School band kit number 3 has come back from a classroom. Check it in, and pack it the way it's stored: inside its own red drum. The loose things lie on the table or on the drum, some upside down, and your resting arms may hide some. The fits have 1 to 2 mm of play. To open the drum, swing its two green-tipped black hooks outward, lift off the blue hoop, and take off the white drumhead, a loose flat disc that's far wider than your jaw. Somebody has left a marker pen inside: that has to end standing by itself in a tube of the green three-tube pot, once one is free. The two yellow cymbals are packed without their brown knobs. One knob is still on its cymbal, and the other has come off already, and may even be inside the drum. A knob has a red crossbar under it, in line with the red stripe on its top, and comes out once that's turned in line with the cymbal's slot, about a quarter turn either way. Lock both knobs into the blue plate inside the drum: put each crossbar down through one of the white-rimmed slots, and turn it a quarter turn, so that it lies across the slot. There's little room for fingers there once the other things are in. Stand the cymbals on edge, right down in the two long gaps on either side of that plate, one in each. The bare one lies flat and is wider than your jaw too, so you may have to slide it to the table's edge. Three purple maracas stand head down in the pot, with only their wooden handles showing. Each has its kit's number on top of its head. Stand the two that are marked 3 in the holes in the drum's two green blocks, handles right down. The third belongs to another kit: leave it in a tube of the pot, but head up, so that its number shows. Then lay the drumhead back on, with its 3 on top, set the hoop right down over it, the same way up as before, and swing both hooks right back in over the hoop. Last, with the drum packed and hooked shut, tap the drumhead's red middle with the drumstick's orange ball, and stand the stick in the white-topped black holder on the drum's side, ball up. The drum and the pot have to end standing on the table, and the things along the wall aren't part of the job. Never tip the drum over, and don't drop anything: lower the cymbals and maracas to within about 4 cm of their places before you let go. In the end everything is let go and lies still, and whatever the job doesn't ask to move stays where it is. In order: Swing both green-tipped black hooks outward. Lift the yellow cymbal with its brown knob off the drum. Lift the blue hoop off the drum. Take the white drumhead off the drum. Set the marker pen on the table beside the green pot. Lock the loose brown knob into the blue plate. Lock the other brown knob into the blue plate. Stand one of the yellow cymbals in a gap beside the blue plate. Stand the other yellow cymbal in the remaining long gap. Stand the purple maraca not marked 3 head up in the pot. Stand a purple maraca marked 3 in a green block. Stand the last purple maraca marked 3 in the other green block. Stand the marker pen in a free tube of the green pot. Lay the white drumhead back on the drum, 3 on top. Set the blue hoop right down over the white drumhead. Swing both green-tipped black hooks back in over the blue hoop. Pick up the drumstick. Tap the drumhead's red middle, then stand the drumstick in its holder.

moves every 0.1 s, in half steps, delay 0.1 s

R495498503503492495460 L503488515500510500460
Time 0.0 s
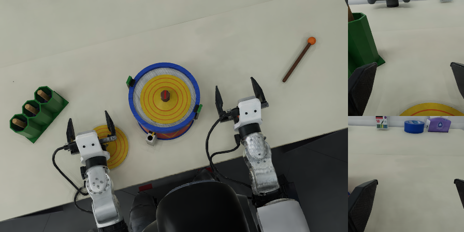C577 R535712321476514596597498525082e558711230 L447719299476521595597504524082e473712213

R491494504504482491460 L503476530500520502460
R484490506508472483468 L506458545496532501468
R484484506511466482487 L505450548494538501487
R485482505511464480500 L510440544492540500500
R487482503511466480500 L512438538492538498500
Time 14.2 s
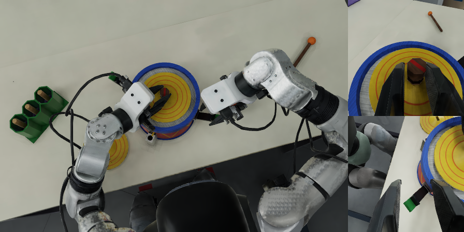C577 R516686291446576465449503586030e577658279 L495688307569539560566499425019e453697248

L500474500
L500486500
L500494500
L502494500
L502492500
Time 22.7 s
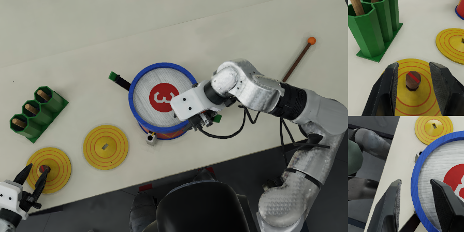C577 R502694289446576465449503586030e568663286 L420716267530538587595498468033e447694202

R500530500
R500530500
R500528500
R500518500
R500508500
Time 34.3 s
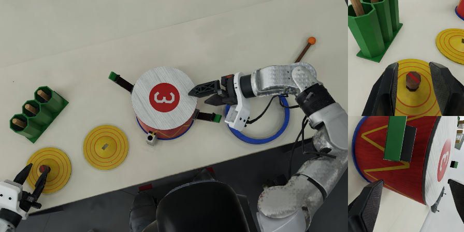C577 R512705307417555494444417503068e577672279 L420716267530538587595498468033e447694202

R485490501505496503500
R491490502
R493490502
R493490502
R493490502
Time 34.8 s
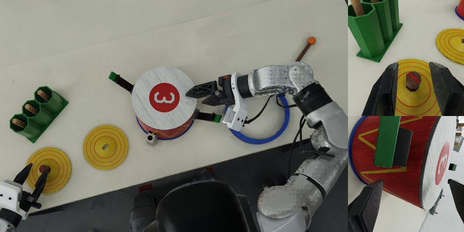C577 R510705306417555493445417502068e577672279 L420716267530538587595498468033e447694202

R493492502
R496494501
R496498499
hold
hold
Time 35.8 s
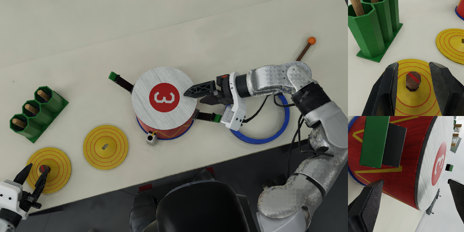C577 R509705307416554494446416499068e576673280 L420716267530538587595498468033e447694202

R504522501
R504520501
R504520501
R504516499
R504512499
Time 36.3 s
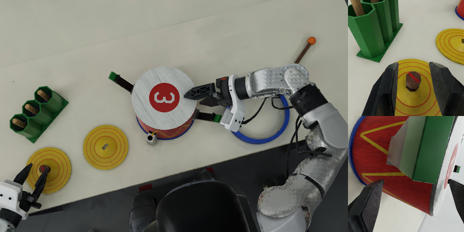C577 R509709307416554494446416499068e575675280 L420716267530538587595498468033e447694202

R504512499
R504510499
R504510499
R504510499
R504510499
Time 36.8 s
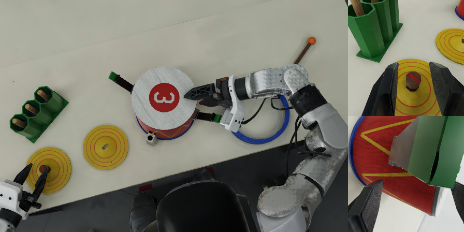C577 R509709307415553494447415499069e575676279 L420716267530538587595498468033e447694202

R504510499
R504510499
R504508499
R504508499
R504508499
R502508499
R502506499
R502504499
R502504499
R502506499
R502506499
R502504499
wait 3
R502504500
R502504500
R502504499
R502504499
R506504499
R513506499
R521504499
R529504501
R533504502
R534504504
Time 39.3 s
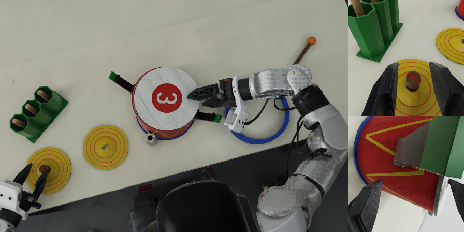C577 R511709306415552493448415500070e576676279 L420716267530538587595498468033e447694202

R530504505
R526504504
R519504505
R516504504
R512500503
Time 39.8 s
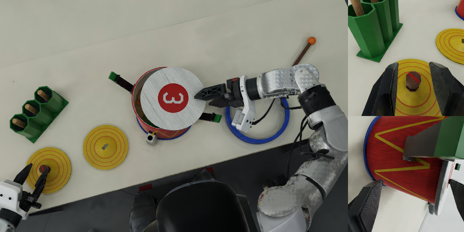C577 R515709307415552493448414500070e577675278 L420716267530538587595498468033e447694202

R510496502
R507488504501502502500
R505480503500502508500
R501476502499502520492
R495470503500500533492
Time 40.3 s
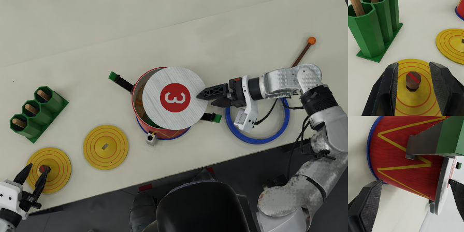C577 R517709307415552493448414501069e577675278 L420716267530538587595498468033e447694202

R489466503501500546488
R488464505500500549491
R490460506502500552487
R490460508502500552491e489512503
R492464506503502546488e493504504
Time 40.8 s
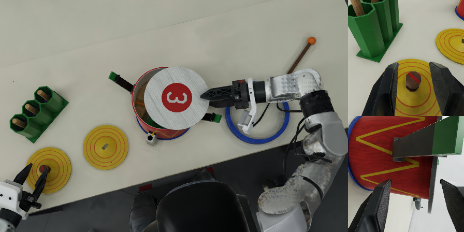C577 R515706306403525493475403504050e576681277 L420716267530538587595498468033e447694202

R495470505503502538492
R495472505504500528500
R495478503502498517500
R497480503502500509500
R497476505502500509500
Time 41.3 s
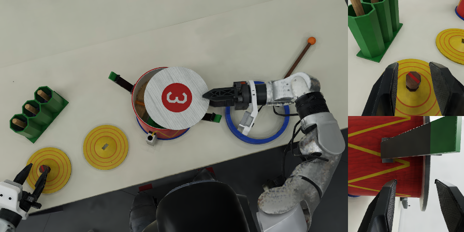C577 R515705307401509494491401504040e575683277 L420716267530538587595498468033e447694202

R495474503503500511460
R495472503503500511460
R497478503502500507474
R498494501502500500494
hold
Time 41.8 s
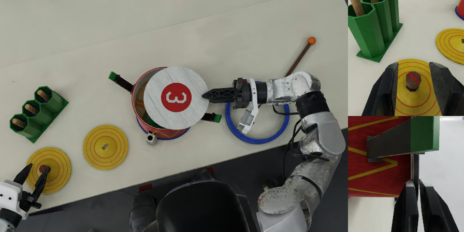C577 R514701307400504494496400503004e575682277 L420716267530538587595498468033e447694202

hold
hold
R502494500
R502486500
R502480500
R500474500
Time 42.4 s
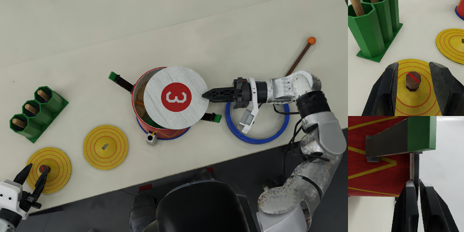C577 R515701307400506494494400503004e575682277 L420716267530538587595498468033e447694202

R498478500
R498480500
R498484501501498506496
R498486501501498506496
R498488501
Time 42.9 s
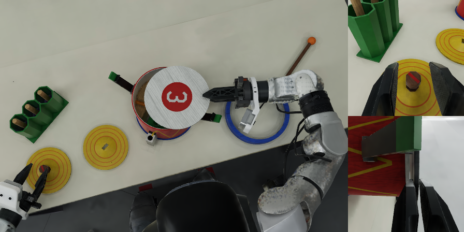C577 R515699307400507494493400503004e576681277 L420716267530538587595498468033e447694202

R498492500
R498492500
R498494500
R498496500
hold
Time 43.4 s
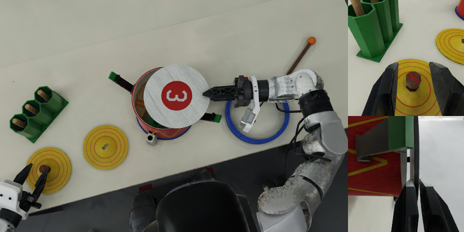C577 R515698307400505494495400503004e576680277 L420716267530538587595498468033e447694202

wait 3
R518484512497510495496
R535470525494520492496
R556456532491528494496
R564460532489530493496
R559470527492528492496
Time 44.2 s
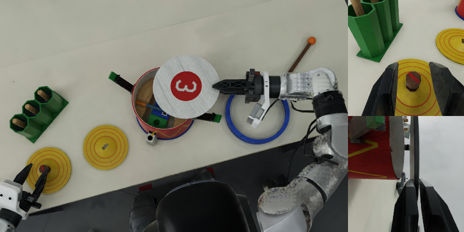C577 R521694311401511504489401506004e580676275 L420716267530538587595498468033e447694202

R565480520492528492496
R572490515492528492496
R579496513492528490496
R579502505494526490496
R583510497494526490496
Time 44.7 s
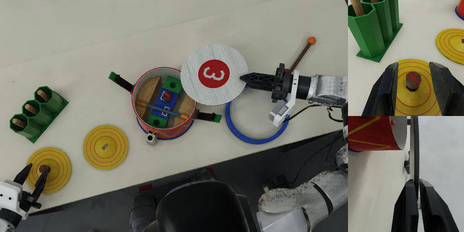C577 R536691315405520522483402514004e586668269 L420716267530538587595498468033e447694202

R584514491496524491496
R559510496498516491496
R556516489500514492496e509472480
R562524480498516489496
R580542468496520483496
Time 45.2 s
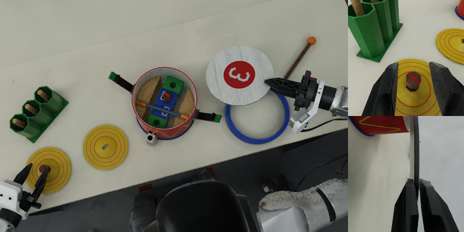C577 R550693313410525535481404518004e590663263 L420716267530538587595498468033e447694202

R553532478497514489496
R547528474500512490496
R551532467500512490496
R565546452499514485496
R544530470502510490496
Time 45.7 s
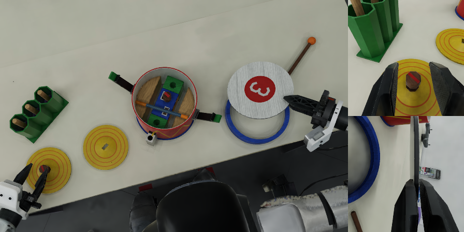C577 R562700305415531543477405523004e591657258 L420716267530538587595498468033e447694202

R544534463500508490496
R546540453499510487496
R555552441497510485496
R548554444499510485496
R543558449501510488496
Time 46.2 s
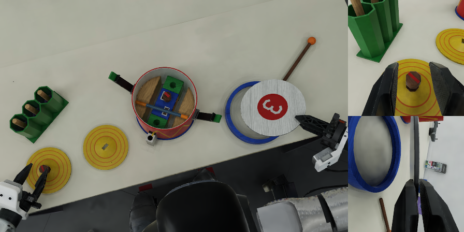C577 R569707296420534549474406523004e591654256 L420716267530538587595498468033e447694202

R535558459497506489496
R525550475496504491496
R521540482496502491496
R520534484494500490496
R520532486494500490514
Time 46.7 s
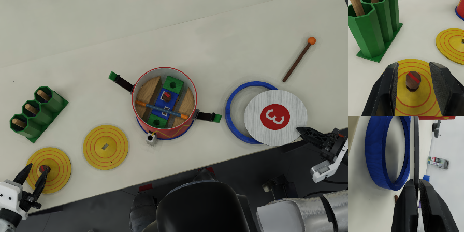C577 R572715292422533553474406522004e593659254 L420716267530538587595498468033e447694202

R520530484492500490505
R521532482492500490512
R519536482492500490507
R519538482492500490517
R521538482492500490512
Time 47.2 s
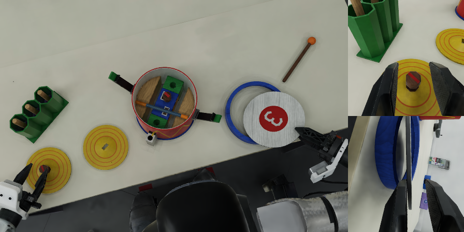C577 R572719292422533553474406521020e593664253 L420716267530538587595498468033e447694202

R521534482492500490517
R521532482492500492512
R522524478492500492507
R524520477492500492500
R531514473492500490500
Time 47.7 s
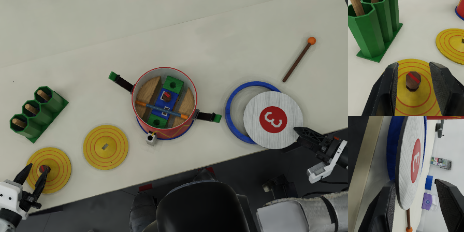C577 R573723292421533553474406520040e593668253 L420716267530538587595498468033e447694202

R539514468490500489500
R539514466490502491500
R537516466490502491500e504508484
R532516469492500492500e504508484
R531512474494500492500
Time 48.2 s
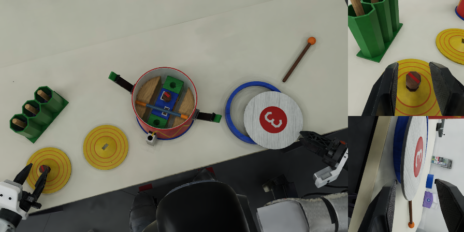C577 R577723289422533553474406521040e594669252 L420716267530538587595498468033e447694202

R530508476494500490500
R531510473492500492500
R526510476492500492500
R524514477490500489500
R517514479490500491500
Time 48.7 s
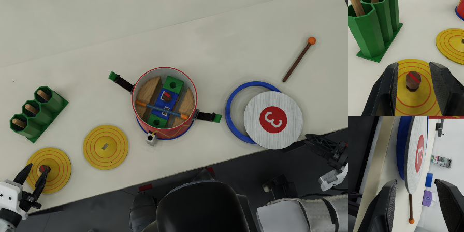C577 R580723288422533553474406520040e594670251 L420716267530538587595498468033e447694202

R517514481490500491500
R517514479490500491500
R515514479492500492500
R512510484494500492500
R508506492497500495500
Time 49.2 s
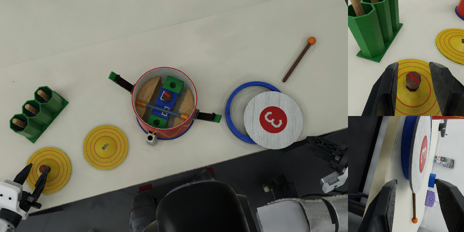C577 R581724286422536552472407523040e594670251 L420716267530538587595498468033e447694202

R505502495
hold
hold
hold
hold
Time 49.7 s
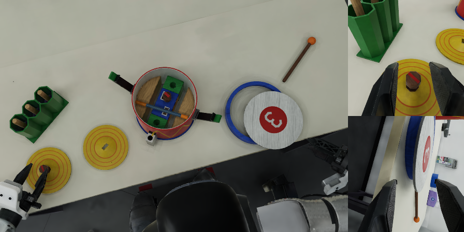C577 R582724286423537552471407524040e594670251 L420716267530538587595498468033e447694202

R496492501493492494495 L511498515500510502490
R491482504488486491495 L523494532499520506490
R481474504481478485500 L538492548496532509494
R472472506479472485500 L547492554495538513500
R464476512481468483500 L554488558494540515500
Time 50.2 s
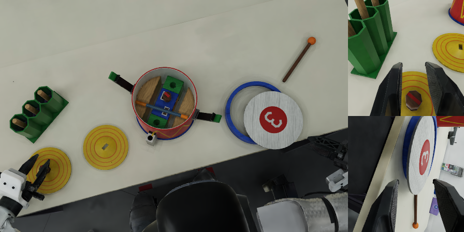C577 R581721286422547541461412527036e593665253 L424713274539539584590503457024e444694207

R459480515485466484500 L554488556494540515500
R471490508489476487500 L541494536493528511500
R469492511493476486500 L541490535495528511500
R460494519498472483500 L546484540495532513500
R464492520501476488500 L539482536497528512500e481476535
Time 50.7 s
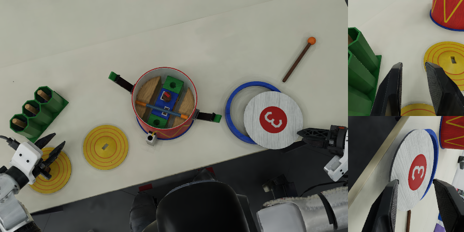C577 R574718289422559520446419524036e592659257 L434710285555544571576509436024e440692216

R462496520503476486500 L540484532497526514500e482474533
R455498526506472483500 L547478534497530514500
R457496525507476487500 L541476535501526513500
R455498524510476486500 L542478531498526516500
R450500527512474482500 L546474532498528518500
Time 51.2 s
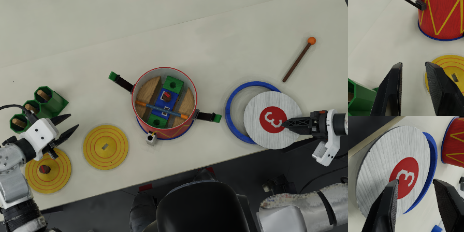C577 R566718293427568508433427511036e591660260 L443704293564550558559516421024e437687225

R452496528513476489500 L539474528498524516500
R448494527515478489500 L541476526496524518500e492468541
R445494530520476484500 L546472530497528522500e495462548
R446490528519478490500 L541474526498524516500
R442484527519478490500 L546480523496524518500
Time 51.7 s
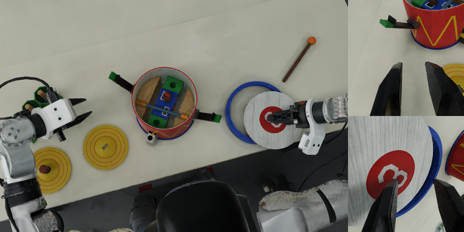C577 R558720298436577503423437492036e590662263 L453696300567559545539524411024e436682235

R440482529522478487500 L547476526497526522500
R445480524518482492500 L538476521500520518500
R445476522521480491500 L539480520497520522500e507462539
R441472523526478486500 L546476521496522526500e512454546
R426456523531474483500 L560470525496528532500
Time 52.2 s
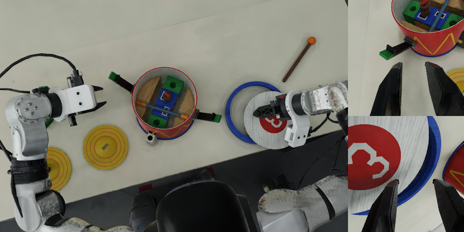C577 R550719303447585504418449474036e588663266 L463691305564569533520527406024e438676245

R426448517533474481500 L559482520494528534500
R430434508531476481500 L552490517493524537500
R435428497531476481500 L548494514495522540500
R443424490527480484500 L544506506492520541500e531450540
R452428484522484487500 L542512504492518541500e532450537
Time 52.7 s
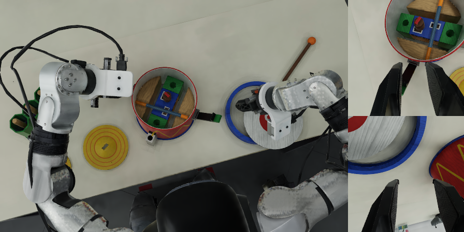C577 R539709306462591517417474451036e585661270 L477687309550584518492525404024e444668257

R468450488514490493500 L538530497488516540500
R480472491506492499500 L536544494486514540500
R486486497503496503500 L525548492487510538500
R486484499503496505500 L516542494490506535500
R484484500503496505500 L509534496493502527500e523476514
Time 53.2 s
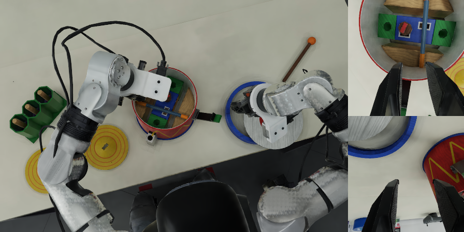C577 R536703304467592521418483446036e584658272 L485696307527596503475511404024e451663264

R484484500505496505500 L506522499497502520500e518470511
R487488501503496505500 L505518497497502514500
R491490502 L504518499497500512500
R496496501 L506510501500500510500
L505506505502500509500
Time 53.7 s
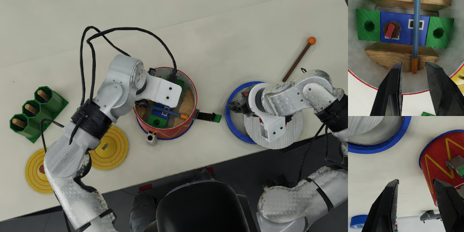C577 R534701304465591522419482444036e584658272 L487703305514599497472501404024e454660266

L503504505502500509500e513476505
L502506507502502509500e515474506
L503508503498500508500
L503504505
L502494509
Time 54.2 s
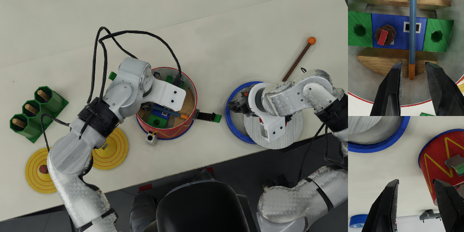C577 R534701304464591522419482444036e584658272 L488706304509599494471497404024e456659267

L500488510506500501500
L501488513506500501500
L502488511506500501500
L501488513506500501500
L500490508
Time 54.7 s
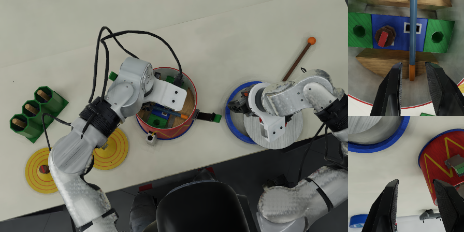C577 R534701304464591522419482444036e584658272 L488706304509599495471497404024e456658267

L499494506
L500496502
hold
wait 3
L500508500
L500514500
